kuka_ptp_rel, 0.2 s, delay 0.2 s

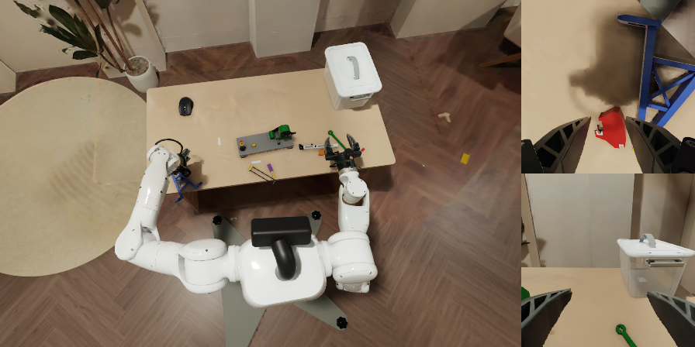R joints -104 -76 103 -107 16 11 13, 502 -304 179, 99 8 -11, 8 -100 0, 85. L joints 66 -30 -62 -88 39 -28 -68, 457 381 74, 28 -3 -96, -70 68 -23, 36. Camera -32 48 1280, 33 -1 -94, -5 -100 0

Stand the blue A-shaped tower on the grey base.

L: PTP_REL {A1 -0.41, A2 0.30, A3 0.73, A4 0.67, A5 1.74, A6 -1.49, A7 0.46}
L: GRIP(35.8)
